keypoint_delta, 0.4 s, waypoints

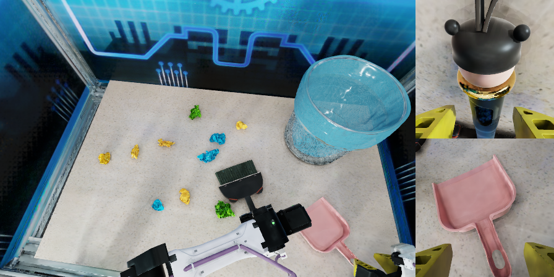R 402 657 -20, -25 72 65, 97 17 18, 58. L 145 738 101, 6 95 32, -92 18 -34, 45. Camera 763, -1 89 45, 100 1 0

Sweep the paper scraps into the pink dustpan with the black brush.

R506512500481496487478470531 L500500500504499501496501498
